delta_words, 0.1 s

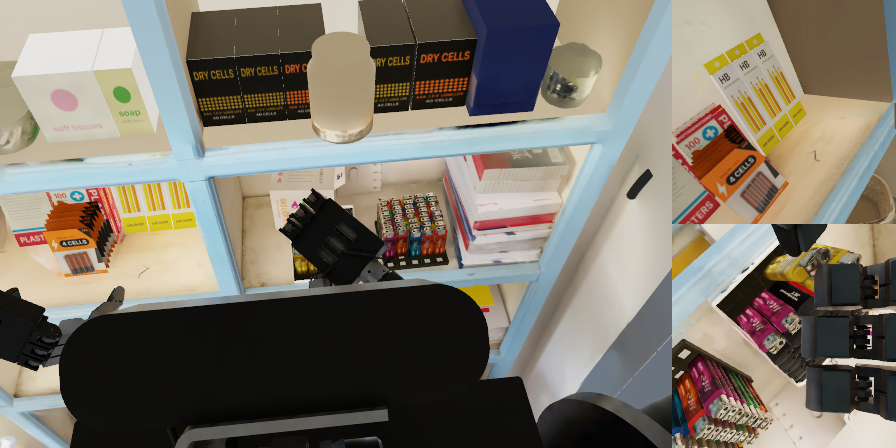R -47 850 604, 15 90 41, 16 39 -91, 10, tips -110 -71 126, -92 -90 117, -65 -103 118, -43 -122 111. L -507 799 497, -6 35 93, 100 -1 7, 114, tips -112 41 144, -161 174 130, -136 196 129, -109 216 121. Camera 950, -2 78 63, 100 2 0

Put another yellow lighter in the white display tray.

R right 1 down 2 tipaway 0 close 1t500500500i500500501r500501499 L right 0 tipaway 0t500500500i500500500m500500500r501499500
